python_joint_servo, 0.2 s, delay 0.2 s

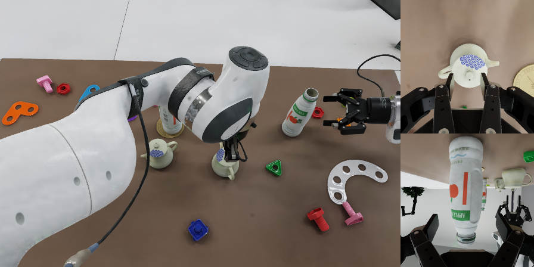R joints -19 27 1 -108 72 98 46, 631 -352 134, 19 93 -31, -98 20 0, 88. L joints -47 28 -1 -88 1 115 -138, 495 -67 114, -1 1 -100, 100 6 -1, 41. Camera 167 0 762, 51 2 -86, 4 -100 0
right.servo_j([-0.337, 0.468, 0.010, -1.883, 1.263, 1.718, 0.807])
right.gripper.move(0.088)
left.servo_j([-0.818, 0.484, -0.022, -1.542, 0.012, 2.009, -2.415])
left.gripper.move(0.041)

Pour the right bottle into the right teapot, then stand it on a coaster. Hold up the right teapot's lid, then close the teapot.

right.servo_j([-0.282, 0.490, 0.044, -1.893, 1.311, 1.793, 0.796])
left.servo_j([-0.817, 0.500, -0.024, -1.572, 0.007, 2.070, -2.415])
left.gripper.move(0.042)
